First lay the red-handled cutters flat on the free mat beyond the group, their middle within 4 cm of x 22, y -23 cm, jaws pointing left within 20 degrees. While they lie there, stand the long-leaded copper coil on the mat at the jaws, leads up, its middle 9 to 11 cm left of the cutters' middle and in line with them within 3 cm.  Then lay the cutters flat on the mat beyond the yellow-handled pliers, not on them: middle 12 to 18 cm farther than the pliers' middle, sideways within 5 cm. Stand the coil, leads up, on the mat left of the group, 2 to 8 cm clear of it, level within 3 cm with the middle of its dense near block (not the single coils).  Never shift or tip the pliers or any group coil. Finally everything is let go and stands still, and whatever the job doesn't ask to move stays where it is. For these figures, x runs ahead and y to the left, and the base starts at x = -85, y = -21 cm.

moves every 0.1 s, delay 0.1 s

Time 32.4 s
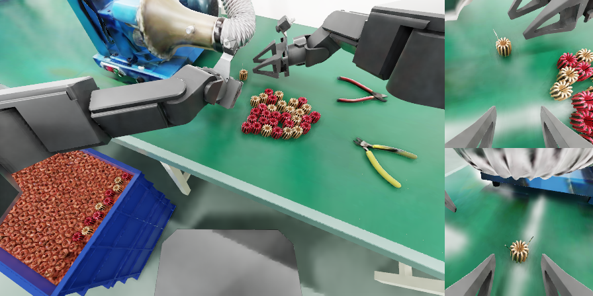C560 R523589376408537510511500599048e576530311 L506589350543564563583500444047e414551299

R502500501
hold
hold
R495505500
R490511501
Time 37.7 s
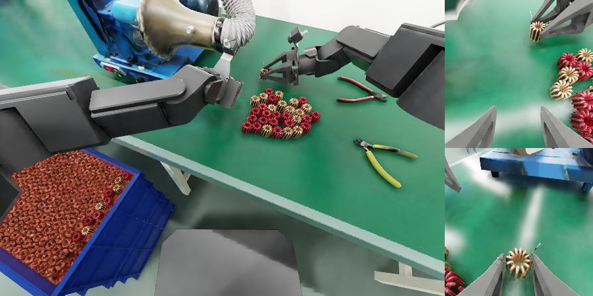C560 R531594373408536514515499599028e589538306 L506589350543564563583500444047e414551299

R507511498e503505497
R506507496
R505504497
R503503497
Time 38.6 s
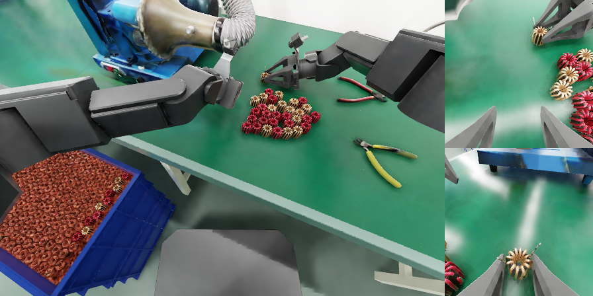C560 R533597372408537516517499599028e590539305 L506589350543564563583500444047e414551299

hold
hold
hold
R500500500499500500518
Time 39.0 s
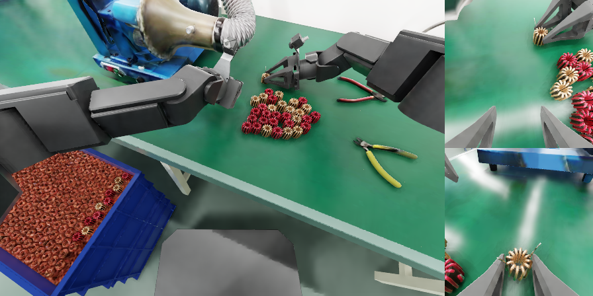C560 R533597372408537516517499599028e590539305 L506589350543564563583500444047e414551299

R500500500499500500518
R500500501500500500514
hold
hold
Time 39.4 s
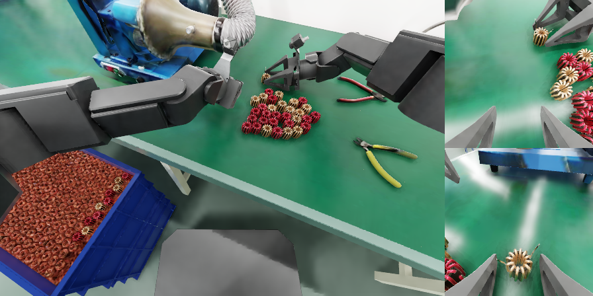C560 R533597372408536516517500599045e590539305 L506589350543564563583500444047e414551299

hold
hold
R509488499
R517477498
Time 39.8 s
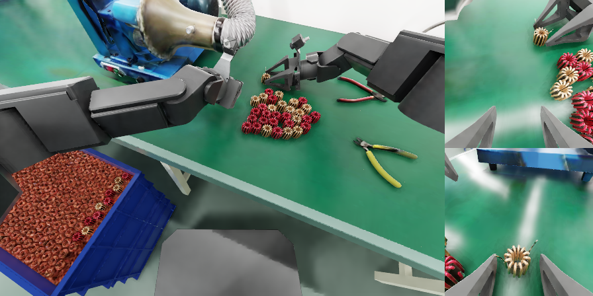C560 R534597372409537516517500599045e591539305 L506589350543564563583500444047e414551299

R528470497502499497500
R534467499503498493500
R524466500504497495500
R522474499504495490500
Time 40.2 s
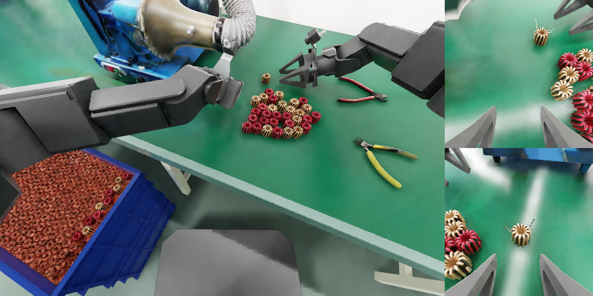C560 R545592370412544515517500599045e598534302 L506589350543564563583500444047e414551299

R527485492502493485500
R534484494503494483500
R537482495503495483500
R534483494503494483500 L504499503499498501500
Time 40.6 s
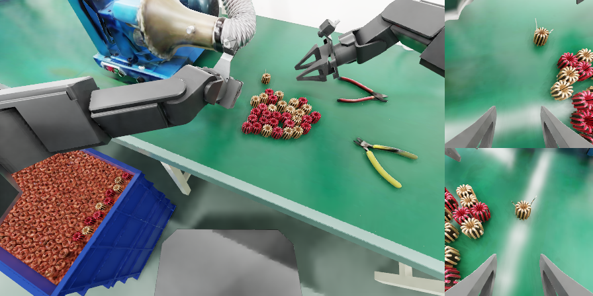C560 R557589367422562509509497600045e603526300 L506589350543564563583500444047e414551299

R532486493503493483500 L509499505499497501500
R530487492503493483500 L516498509499496501500
R530488491502494483500 L521499511497495502500
R530489490502494483500 L522499515497493503500
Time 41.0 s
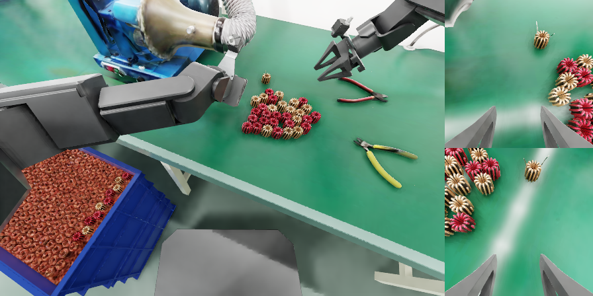C560 R571588364441580505500494600045e607518298 L509589351539566564585500448047e419551302

R529490491503494483500e508475493 L522498518498492503500
R528491490502493484500e507475493 L523500518497492503500
R529492488501493482500 L522500518496492503500
R526495488502494483500 L521499520496493502500
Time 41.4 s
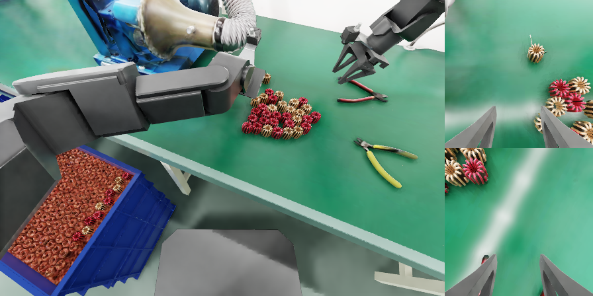C560 R584588360464593503492494599045e609511296 L518588355531571564590500456047e432550307

R524496487502493484500 L520499520497493502500
R525496488502493484500e507483492 L518500520496493503500
R522495490502494485500e505482494 L516500519496494503500
R514493492501495490500 L510498516498495501500
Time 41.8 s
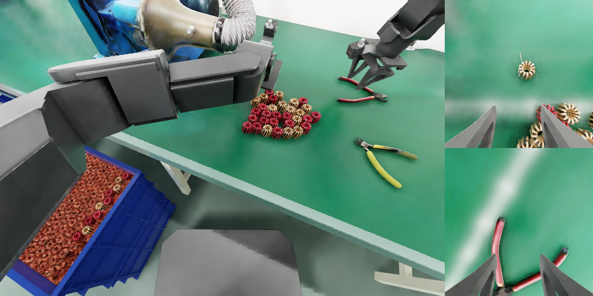C560 R596590356488599502484496599045e612508294 L527587361525575562593501462047e445547311

R509494493501496493500 L504501513497496501500
R511495493501496492500 L503502510497497501500
R511495494501497493500 L504498511499497501500
R510494496501497494500e501487497 L506497508
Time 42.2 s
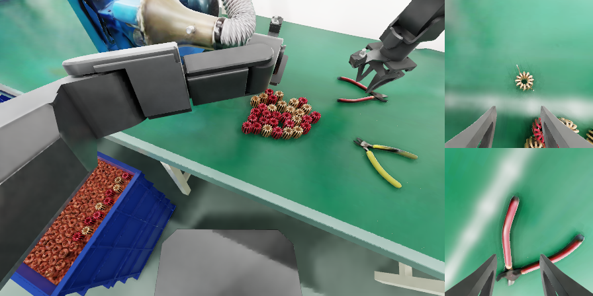C560 R601590353501600502479498598045e613505292 L529588364521577561594501466047e451545312

R506494497501497496500e499487498 L504499507498498500500
R505492497501498496500 L501500507
R501494497501498497500 L501498508
R503495496501497497500 L502498507
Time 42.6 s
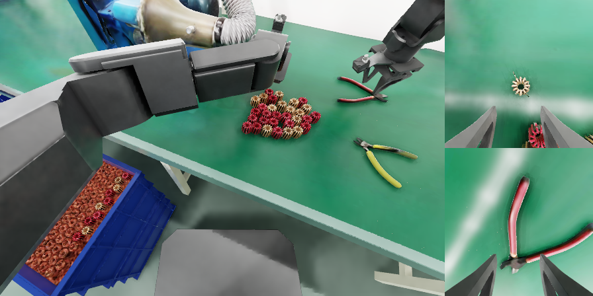C560 R606590352509600502477500597045e613503292 L531588366520578560594501466047e453544312

R505495496501497497500 L504498505498498500500
R504494498501498498500 L503498504
R500494499 L502497505
R499493500 L499499504
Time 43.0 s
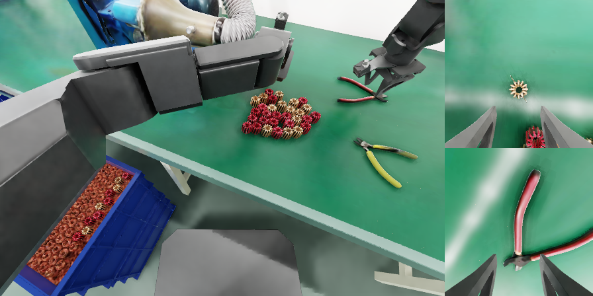C560 R607591351513599502475501597045e613503292 L532587366520578559594501467047e455543312

R498493500 L499500503
R498493500 L499499503
R499493500 L499499503
R499495500 L500499502
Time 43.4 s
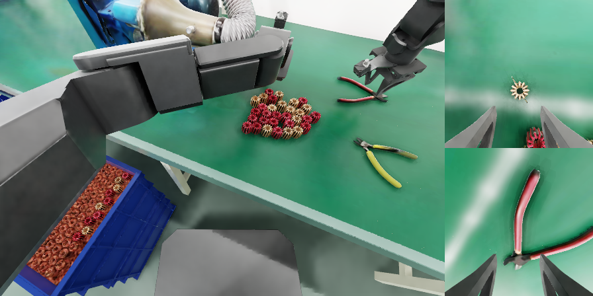C560 R607590351513599503475501597045e613503291 L532587367519578559595501468047e455543312

R499498500
hold
hold
hold
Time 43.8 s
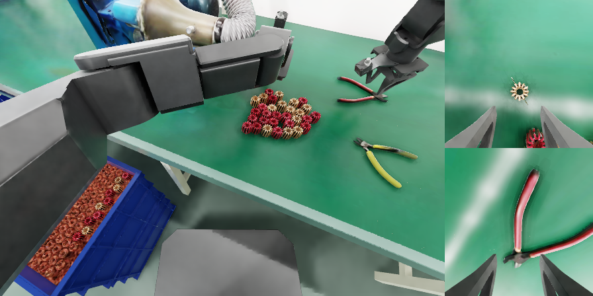C560 R607590351513599503475500597045e614502291 L532587367519579559595501468047e456543312

hold
R501507500500500500494 L501507505
R502514500500500500494 L503513509
R502514498 L501513506
R502518495 L501516504
R503521495 L502519503
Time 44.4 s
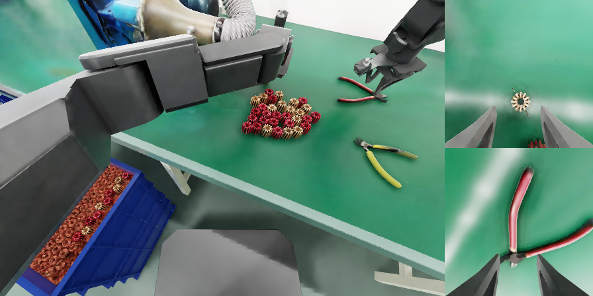C560 R607590352513599506474498597039e614503291 L533588371519578560595501468047e457543312

R503522495 L502520502
R502519496 L501519500
R503516497 L501516501
R504515498 L501515501
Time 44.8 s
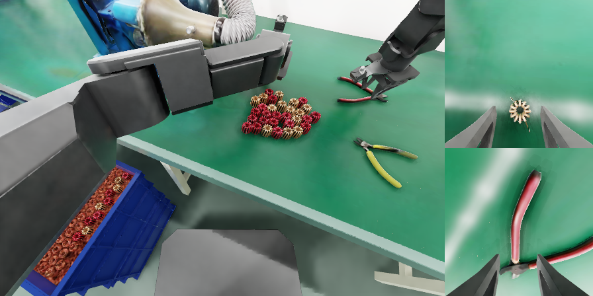C560 R607595351512599505474498596039e614505292 L534592373519578560595502468047e459545312

R504515498 L501515500
R503516498 L501515499
R502514498 L501514498
R501511498 L501512497
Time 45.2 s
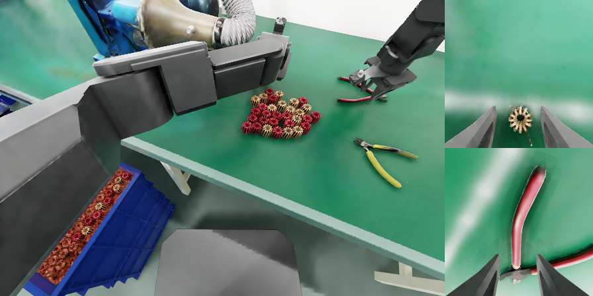C560 R608598351512599505474498597039e614507292 L535594375519578560595502468047e461545311

R501509499 L500510496
R500508499 L500509496
R501508499 L500509495
R500508499 L500509495
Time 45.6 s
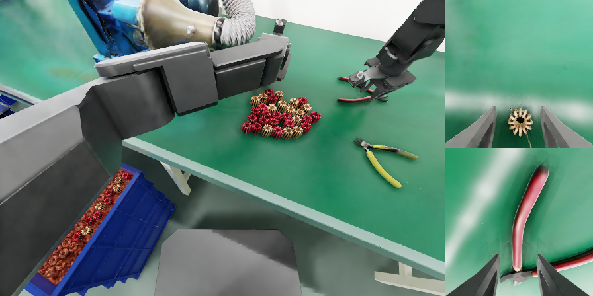C560 R608598351512599505475498597039e613507292 L535595375519578560595502468047e461546311

R499506500 L500509495
R498503500 L500506496
L500502498
hold
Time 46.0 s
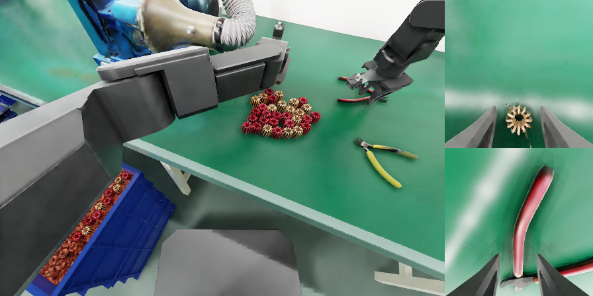C560 R608600351513599504475500597039e613508293 L535597374519579559595501468047e461547311

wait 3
R500499500500501500492 L500500500500501500492
R500499500500501500492 L500500500500500500492
R499499501500500500485 L499500500500500500485
R499499501500500500485 L500500500500500500485
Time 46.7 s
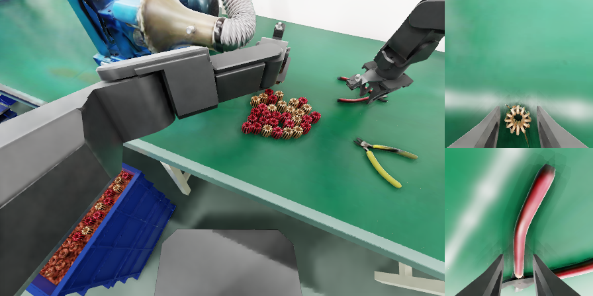C560 R609600351513599504475500597028e613508293 L535597374519579559595501468037e461547311

R499499500500500500485 L499500500500500500485
R499499500500500500490 L500500500500500500485
R499499500500500500492 L500500500500500500492
R499500500500500500493 L500500500500500500492
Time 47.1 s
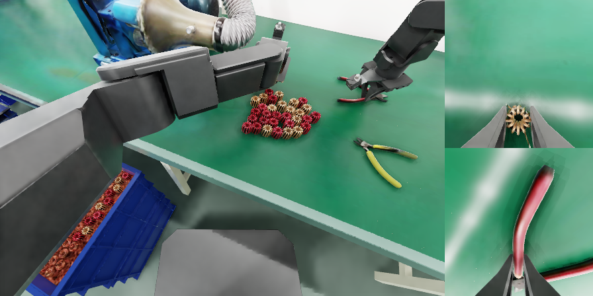C560 R608600351513599504475500597011e613508293 L535597374519579559595501468025e461547311

R499500500500500500495 L500500500500500500492
R500500500500500500495
R500489500 L502491499
R500479500 L505483498
R499473501 L507477499
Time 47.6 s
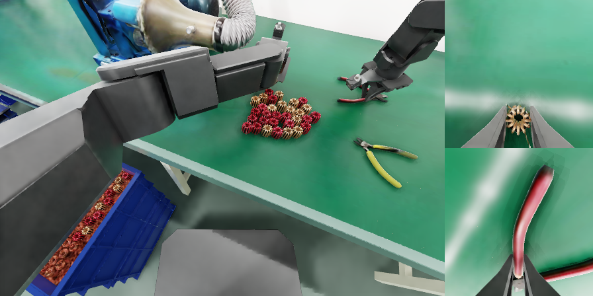C560 R608600350514599502476501597010e613508293 L535597374519579558595501468025e461547311

R499468506503500501491 L510472500
R498475506503499501491 L511474501503502499490
R500484504503499501491 L510481500503502499490
R500490501 L508488499
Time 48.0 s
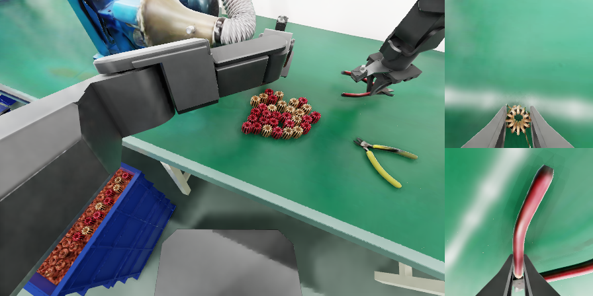C560 R608594350514599502475502597010e613505292 L535593373518579558595501469025e462544312

R501490502 L506489500
R502490502 L506489500
R503490502 L506489500
R503491502 L505490501
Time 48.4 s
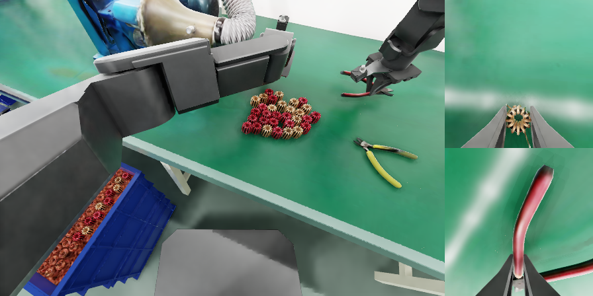C560 R607594350514599502475501597010e613505292 L536592373518579558595501469025e462544312

R502494501 L504493501
R500498501 L501497501
hold
hold
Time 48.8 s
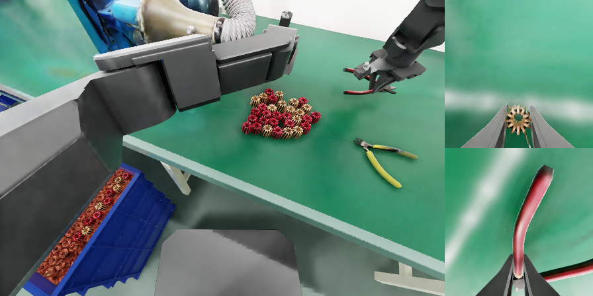C560 R608592351514599503475500597010e614504291 L537590373519579559595501468025e462543312

R498499502500506500492
R495499505500511500492 L500499500500501500490
R494501509500516500492
R495504510500520499492 L499499501500501500490
R491508510499519499492
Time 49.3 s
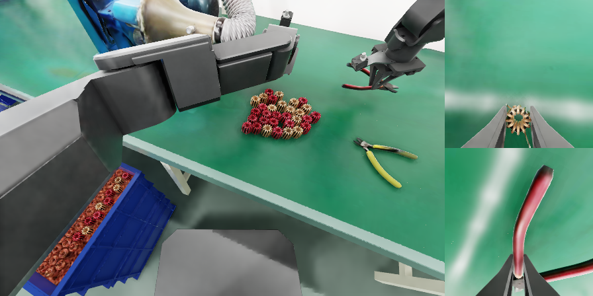C560 R606589352512599502492498600010e613504292 L537590373520578559594501467025e462543312

R493510508498519499492 L499500501500502500490
R497512506497519497492
R497512506497519497492
R494511506498519498492e494517507 L499500500500502500490
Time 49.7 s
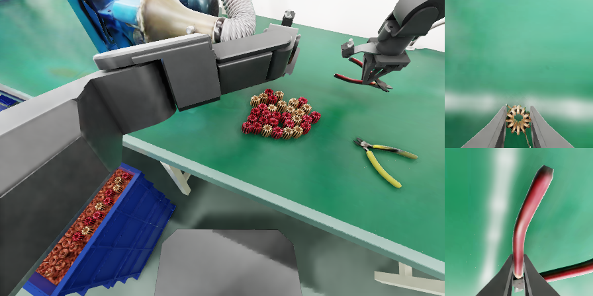C560 R602589356511599499520499598010e609505295 L538590373521579558594501465025e462543312

R493511506498518498492e498519504
R487512505499519502492 L498500500500502500490
R492509505499519499492 L498501501500502500490
R489507506499519500492 L499500500500503500490
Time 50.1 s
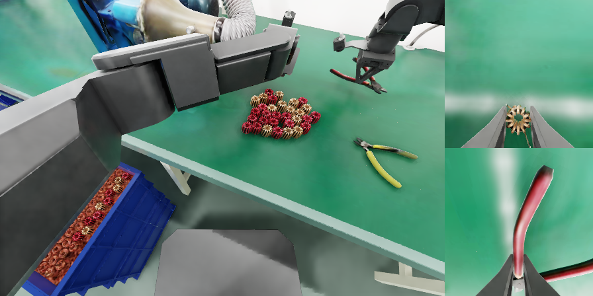C560 R600590359511599496547498588010e608508296 L538590373522579558593500463025e462543312

R484509505498517500492 L500500500500503500490
R482511504497516500492 L500500500500503500490
R480511504498517501492 L500499500500503500490
R482511503498517500492
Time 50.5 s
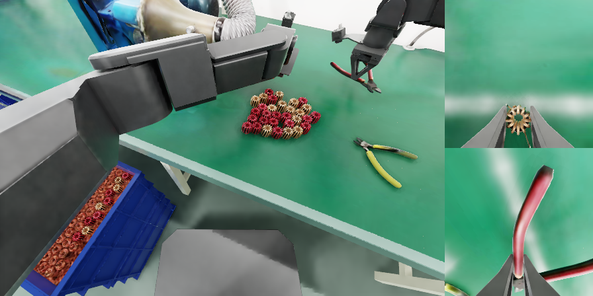C560 R597589362510599493570498571010e607509298 L539590372524579556592500460025e461543312

R481510501498516500492 L500499501501503500490
R478511502498516501492 L501499500500504500490
R476511501498515502491 L500500500500503500490e497494502
R477511501498516501492 L500499501500503500490
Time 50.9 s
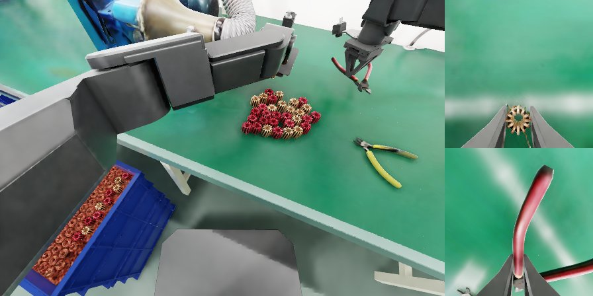C560 R594589365507599491588498548010e605510299 L539590372527579556590500457025e460543312

R478511500497516501492e485503510 L499499501501503502490
R477511501497515501491e483503511 L499500500501503501490
R480511502498515498492 L499501500501503501490
R481508502498517500492 L499501500500503500490
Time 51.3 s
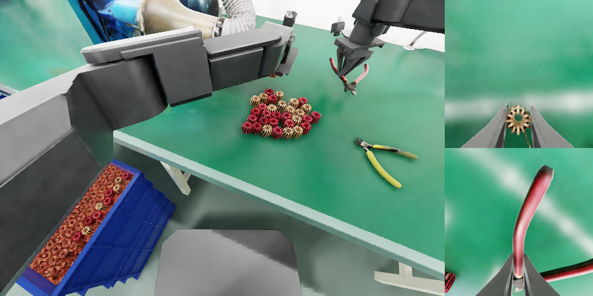C560 R589591366503599489597500523010e602510301 L539590373528579555589500454025e459541313

R480508500498516500491
R478507503499516500492 L499501500500502500490
R476508501498516501492 L500501500500503501490
R476509501498516501491
